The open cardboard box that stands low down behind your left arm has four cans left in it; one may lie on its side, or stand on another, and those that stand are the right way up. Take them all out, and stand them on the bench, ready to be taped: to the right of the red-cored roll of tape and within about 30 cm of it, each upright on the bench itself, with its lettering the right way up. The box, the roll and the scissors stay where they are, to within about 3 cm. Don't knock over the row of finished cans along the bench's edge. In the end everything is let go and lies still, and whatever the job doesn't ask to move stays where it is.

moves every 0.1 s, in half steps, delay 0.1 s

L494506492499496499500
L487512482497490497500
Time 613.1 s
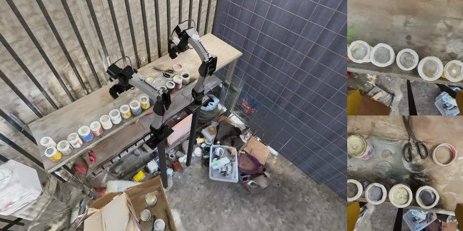C555 R505735556467589531568499573094 L418737463467588533568497573094

L473530459493478490500
L457542438491468486500
L444562409487454479500
L439572390484444476500
L443578372484436473500
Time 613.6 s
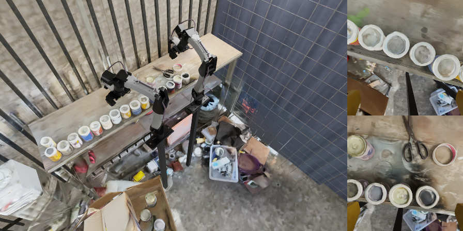C555 R505735556467589531568499573094 L412743454470592525556496583094

L447580362486434472500
L459580353488432472500
L467580353490434470500
L481578353494434475500
L488578352495434479500
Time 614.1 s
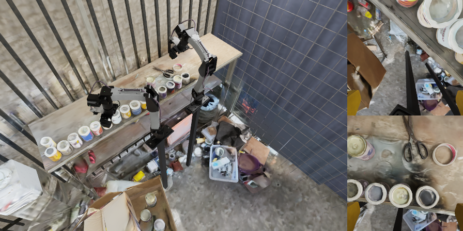C555 R505735556467589531568499573094 L402762422487599504510497599094

L502578349496436487500
L511580351497436492500
L525580354497438494500
L532580355497438497500
L546580358497440500500
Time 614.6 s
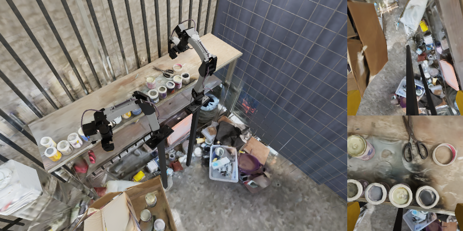C555 R505735556467589531568499573094 L404779390493600499466499594094

L556580362499440501500
L569578369499442501500
L578578375499442501500
L589578383499442501500
L596578387497444500500
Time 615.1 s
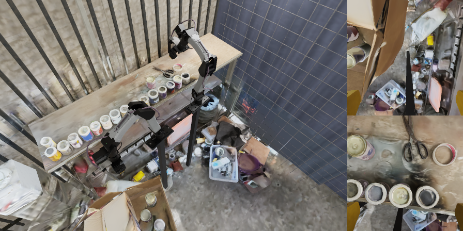C555 R505735556467589531568499573094 L416795361492599493432499573094

L606578397499444499500
L611576401499444499500
L621576411499444501500
L626576416499444501500
L621584436500450500500
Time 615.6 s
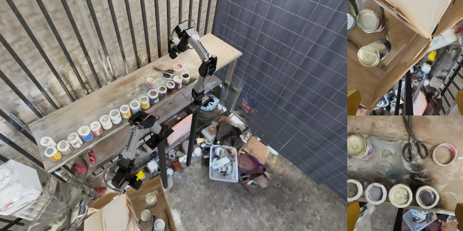C555 R505735556467589531568499573094 L439811339494599487409500542094

L611592449500456500500
L589604475501466499500
L572614489501474499500
L545608505503482500500
L530600515504488499500
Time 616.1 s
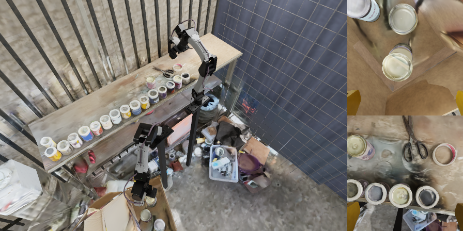C555 R505735556467589531568499573094 L458831329496599484402499519094

L517570514504492499500
L513548510503494500500
L510524501
L510512498
L508508500
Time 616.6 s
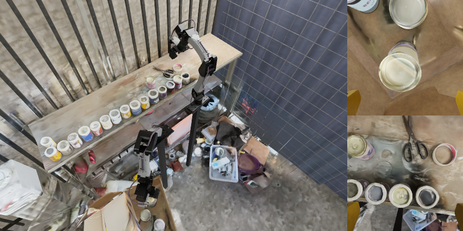C555 R505735556467589531568499573094 L460843331497599485402500518094

L507508498
L506508500
L506508500
L507506501
L504504501
hold
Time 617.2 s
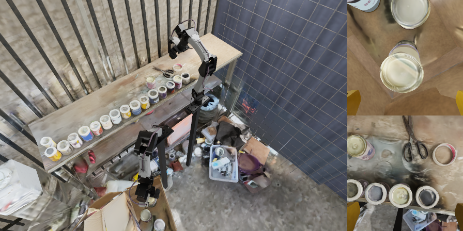C555 R505735556467589531568499573094 L461844331497599485401499516094

hold
hold
L501510496
L503520489
L506544491
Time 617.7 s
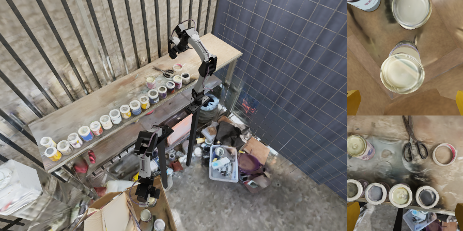C555 R505735556467589531568499573094 L461845332497599486401499515094

L507558484
L505564483
L503566483
L500556483
L497550483
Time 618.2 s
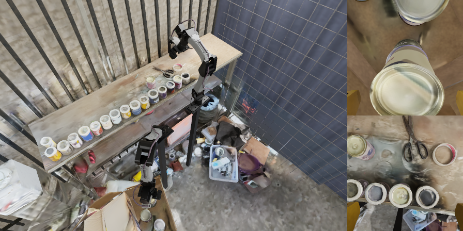C555 R505735556467589531568499573094 L463860333498599487401499514094

L497530486494504500500
L497518486494504500500
L497504486
L497500489
L497498489
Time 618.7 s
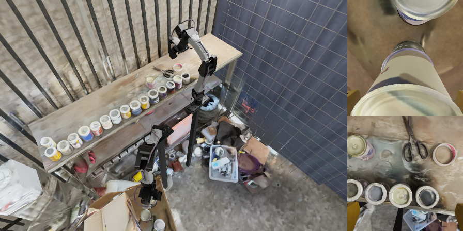C555 R505735556467589531568499573094 L463866333497599486401499514094

L498496487
L498496487
L497496489
L497496489
L498498490
L498498493
hold
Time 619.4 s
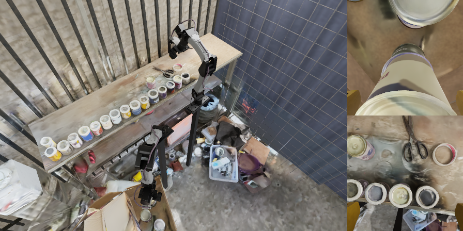C555 R505735556467589531568499573094 L463866332497599485401499515094

hold
hold
L500502503501500499460
L500502503501500499460
L500502503501500499460
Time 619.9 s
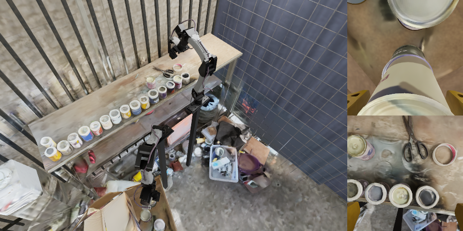C555 R505735556467589531568499573094 L463866331497599484401500515070

L500500503501500499460
L497470486496500501460
L495440470490500502460
L494412469487500502490
L494386466486500503490
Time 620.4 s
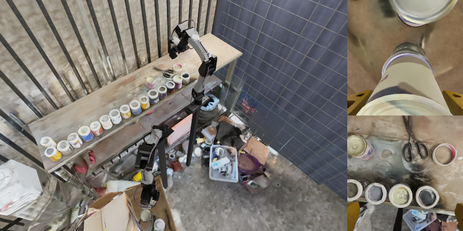C555 R505735556467589531568499573094 L463864332498599486401500515065

L494358472487500502490
L494344480490500502490
L494330475490500502490
L492320465489500503490
L482324455489502503490
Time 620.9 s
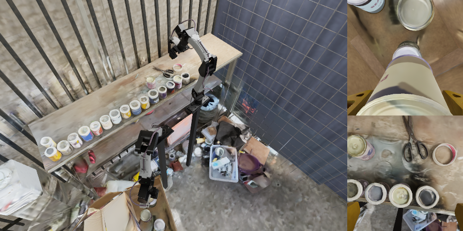C555 R505735556467589531568499573094 L463841330498599486401500515065

L471328447486504503490
L449350464486512503490
L428370485489520503490
L397394520492530503490
L380406540493536504490
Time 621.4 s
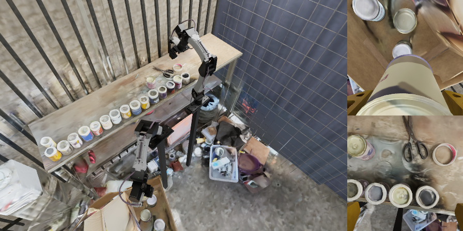C555 R505735556467589531568499573094 L455812327498599489402500522065

L368408561490542504490
L365406572489546506490
L371404586489546509490
L378406596489546509490
L390406605490548510490
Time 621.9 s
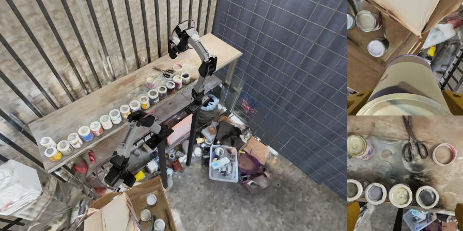C555 R505735556467589531568499573094 L429799344495599491414500552065

L397408614492548509490
L408406623493548510490
L414406628492550511490
L428404634493550513490
L438404638493550513490
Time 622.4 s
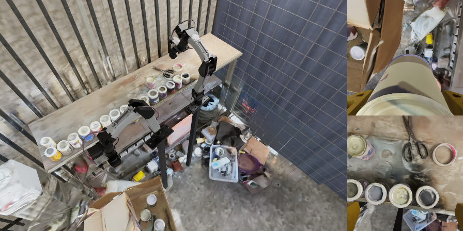C555 R505735556467589531568499573094 L409786371493600494439500579065

L452404643495552514490
L462404648495552514490
L468410650497554514490
L468418650497554514490
L464432652499554513490
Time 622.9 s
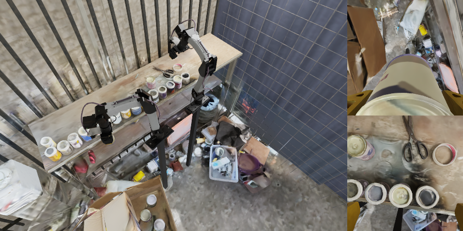C555 R505735556467589531568499573094 L400772403490599497474500597065

L462442656502554513490
L461458657502552513490
L461476660502552507490
L474486664503550503490
L481484666503550503490
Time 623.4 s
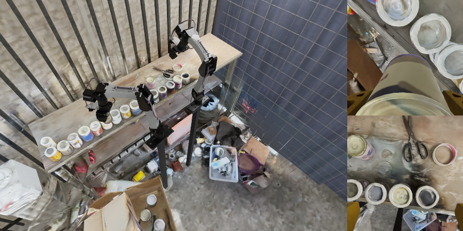C555 R505735556467589531568499573094 L392764433484599502512500599065

L499480667504548504490
L509480668503548506490
L527480667504546504490
L537482662504546504490
L549488654503544503490
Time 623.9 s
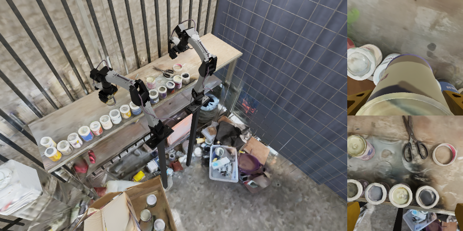C555 R505735556467589531568499573094 L392762473485599508551500586065

L553494649503542503490
L550520630504536501490
L544542613503530500490
L528574589503522500490
L519600572500516497490
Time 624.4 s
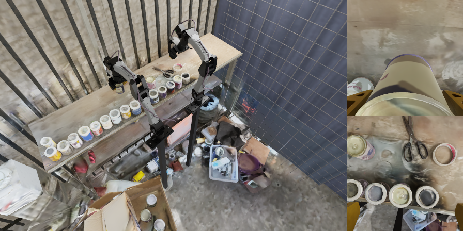C555 R505735556467589531568499573094 L402765500487598513572500570065

L518620551496512493490
L517630539494508492490
L516616527496506493490
L516600518497506494490
L514570511
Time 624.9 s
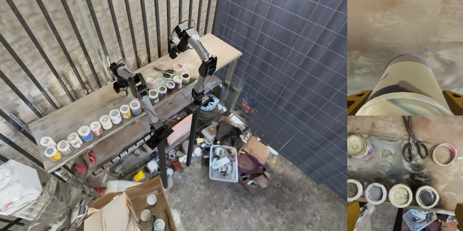C555 R505735556467589531568499573094 L403790513489598513577500563065

L514552505
L513534501
L513524501
L511516503
L510512501
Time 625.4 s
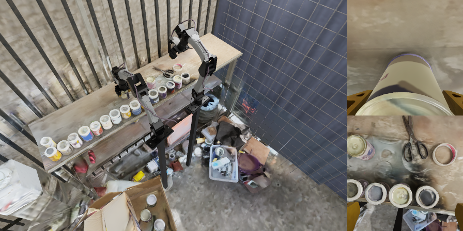C555 R505735556467589531568499573094 L403798514489599513578500563065

L511510503
L511508503
L510508501
L511508503
L510508501
L510508501
L508508500
R499500499 L510508501500500497530
R496502499 L510506501500500497530
R491504497500498500500 L508504500500500497523
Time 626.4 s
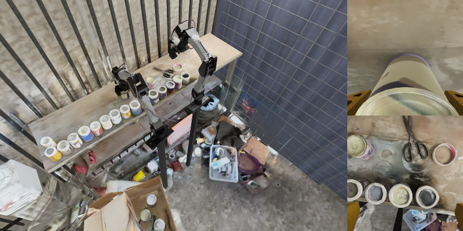C555 R505735556467589531568499573094 L403799514489599512578501562081

R487506496 L504496501
R479510493500496500500 L504488499
R472512492500494500500 L506480494
R469516489499494499500 L513458487
R466518489499494499500 L518436479
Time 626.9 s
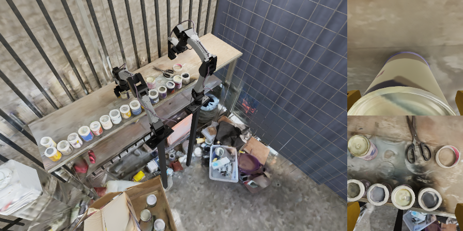C555 R503736555467589531566499575094 L404800514490599512578501562093

R459522488499494499500 L522402474
R456524488499494499500 L524370473509500506500
R450526485499492499500 L517358463510496507500
R449526484499492499500 L508358457510494507500
R443528481499490499500 L491372435510486507500
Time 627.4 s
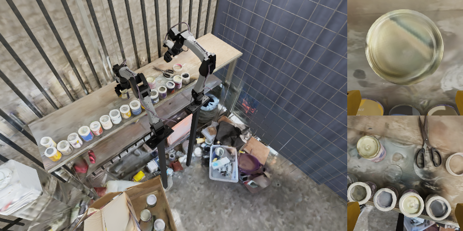C555 R493740552465589528560499580094 L411787505494600506578501562093

R440530481497490497500 L476384413509478506500
R439532480497490497500 L462400376506466503500
R439532480497490497500 L459412356501458501500
R440532478499490499500 L460434344500454500500
R440532478499490499500 L465456338499452499500
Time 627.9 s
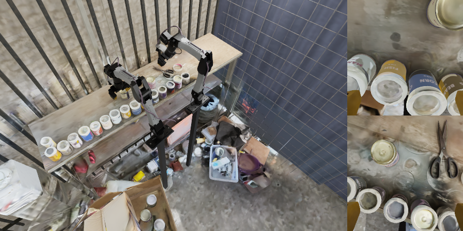C555 R481745548463590523552499585094 L406770483495600504565500576093

R440532478499490499500 L468484335500448497500
R439534477499488496500 L471500335500446500500
R439534477499488496500 L478516336500446500500
R438530478499488499500 L477526340501444504500
R436524480500488500500 L490532339501444504500
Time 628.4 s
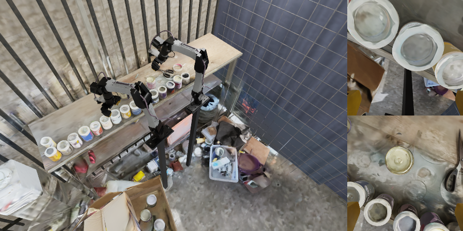C555 R468752543463591519543499590094 L399773448498600500531500595093

R435520478501488501500 L501534339501442504500
R429516478501488504500 L511532340501442504500
R428510480501488504500 L514530343500442506500
R429508481501488504500 L512528341500444506500
R428510480501488504500 L509524341499444507500
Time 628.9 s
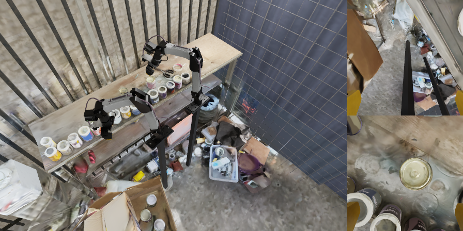C555 R456759538463592514535499594094 L399785414499600499489500599093

R428510477501486504500 L502522337499446507500
R426510475501486504500 L502528337499446504500
R426512475501484504500 L505528334500448503500
R426512475502484507500 L502514329496450507500
R428512474500484506500 L513506326493450510500
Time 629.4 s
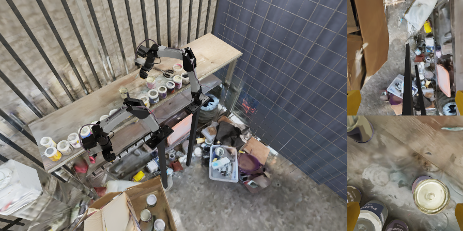C555 R444765535463592511527499596094 L402793380498600498451500587093

R429512473501484504500 L526506327493450510500
R432512470500484506500 L545508331493452507500
R435514467500484506500 L553510334493452507500
R436514465500486506500 L567508339493452507500
R436514465500486506500 L577508341492452506500
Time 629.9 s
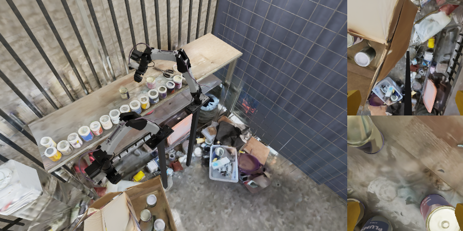C555 R432770531463592509520499598094 L411799346496600495425500566093

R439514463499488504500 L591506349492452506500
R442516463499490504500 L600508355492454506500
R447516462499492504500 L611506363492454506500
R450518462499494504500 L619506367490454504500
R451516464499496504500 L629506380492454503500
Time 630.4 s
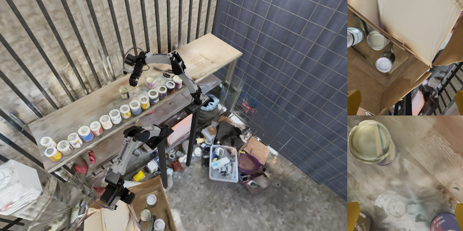C555 R423775525463593506513499599094 L432804317497600491408500539093

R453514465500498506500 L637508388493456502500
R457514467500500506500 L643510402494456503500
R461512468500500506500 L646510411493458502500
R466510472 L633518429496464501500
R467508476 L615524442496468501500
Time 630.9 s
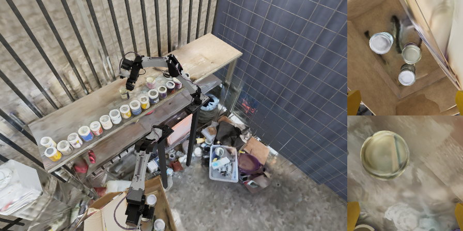C555 R417780519463593504511500599094 L460809297499599487401500512093

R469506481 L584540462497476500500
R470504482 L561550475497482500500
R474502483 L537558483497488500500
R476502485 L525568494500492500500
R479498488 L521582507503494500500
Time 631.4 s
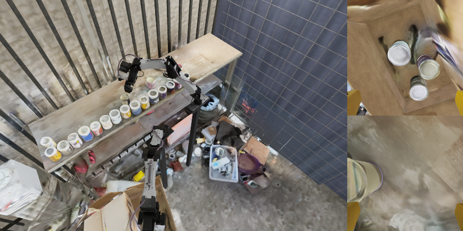C555 R414782516463593504511500599094 L474819289500599483400500501093

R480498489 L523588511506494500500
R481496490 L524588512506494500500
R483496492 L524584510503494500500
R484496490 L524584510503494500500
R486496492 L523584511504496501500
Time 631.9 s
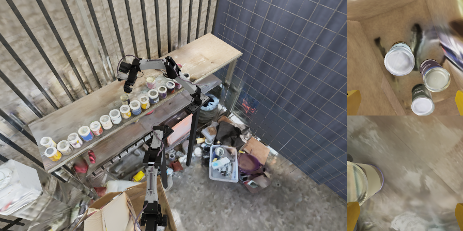C555 R413783515462592505512500599094 L475836290500599483400500500093

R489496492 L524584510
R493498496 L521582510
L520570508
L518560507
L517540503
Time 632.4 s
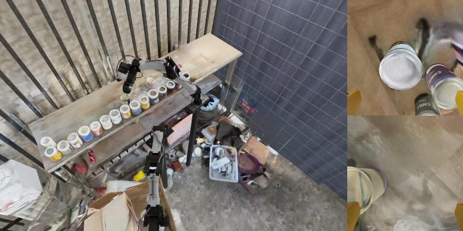C555 R411782514461592505512499599094 L477851291500599485400500499093

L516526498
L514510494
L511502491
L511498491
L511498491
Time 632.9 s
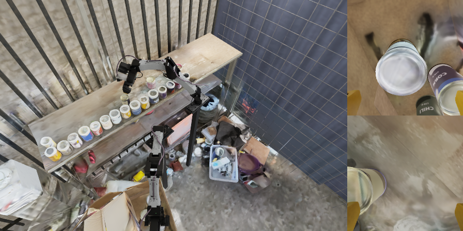C555 R411782514461592505512499599094 L478857293500599486400500499093

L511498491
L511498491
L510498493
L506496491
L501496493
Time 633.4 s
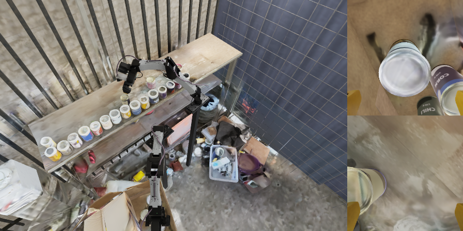C555 R411782514461592505512499599094 L479858293500599486400500498093

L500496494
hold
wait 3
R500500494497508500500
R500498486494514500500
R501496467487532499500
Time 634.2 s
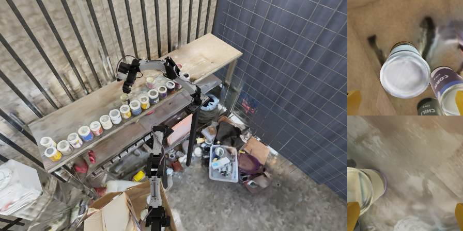C555 R411782514461592505512500599094 L479857292500599485400499498093

R502494452480548497500
R506496439473566493500
R505498435470578493500
R503500439470582493500
R505502446472580495500
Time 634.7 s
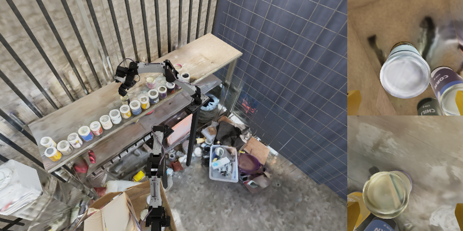C555 R410780502464593505543511590094 L479857292500599485400499498093

R505502463479566496500
R505502477484552496500
R506504494491534497500
R506504503497520497500
R509506506500512497500
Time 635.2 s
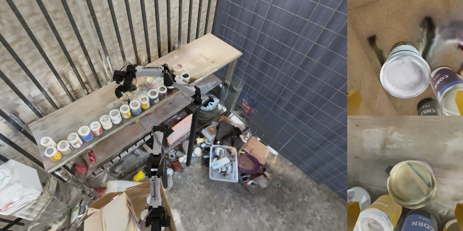C555 R410780495467594506569520569094 L479857292500599485400499498093

R507504504500506497500
R510506504501504496500
R510506504
R509506503
R509506503
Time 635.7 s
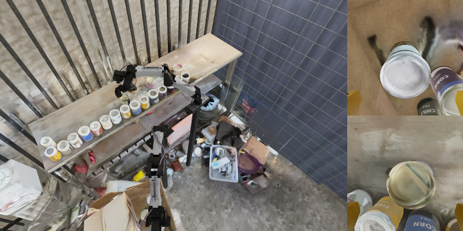C555 R410780495467594506572520567094 L479857292500599485400499498093

R507504501
R507504501
R504500501
hold
R500496500
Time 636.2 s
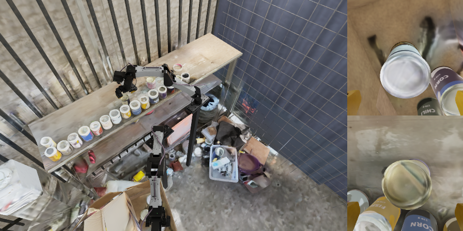C555 R411781496469595507572519567094 L479857292500599485400499498093

R499494499
R499496499
R499494499
R499494499
R497494500
R497494500
R497494500
R497494500
R497496500
R497496500
R497496500
R497496500
R496504501 L500510494
R493512504 L501518490
R492530509 L503542494
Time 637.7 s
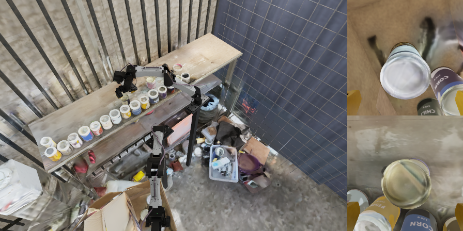C555 R411781496468595507572519567094 L479858291500599485400499498093

R493552513 L504558501
R496570513500500494500 L503572503
R493574513 L503574500
R497572509500500492500 L500562497
R499570507500500492500 L501550496
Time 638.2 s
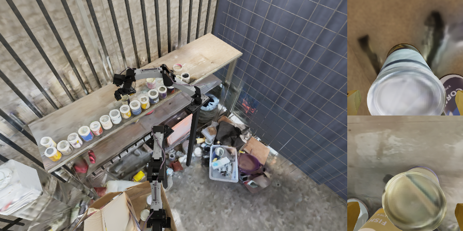C555 R407788495465593507571522567094 L480871292500599487400499498093

R502570507500500492500 L500530494
R507572510500500489500 L501518496
R511562511501500487500 L500506494
R511550511500500489500 L500502497
R510546510500500489500
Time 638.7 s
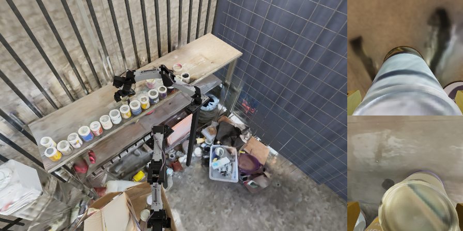C555 R405792495464593507571522567094 L480876292500599486400499498093

R510544510500500489500
R510544510500500489500
R510540510500500492500
R509530508500500492500 L501504504
R507520507 L500504506
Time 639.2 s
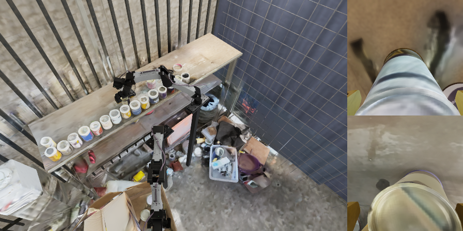C555 R406796495467594507571520567094 L480876292500599485400499498093

R503510506 L500502506
R501500504
hold
R499496499 L500496494
R497496497 L500496494
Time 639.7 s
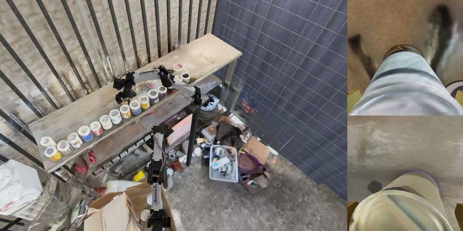C555 R407798496469595507572518567094 L480877293500599486400499498093

R496494499 L500496494
R496494499 L500496494
R497496500 L500496494
L500496494
L500496494
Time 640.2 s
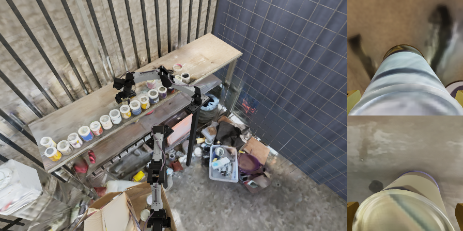C555 R407798496469595507572518567094 L480877293500599486400499498093

L500496494
L500496494
L500496494
L500496494
hold
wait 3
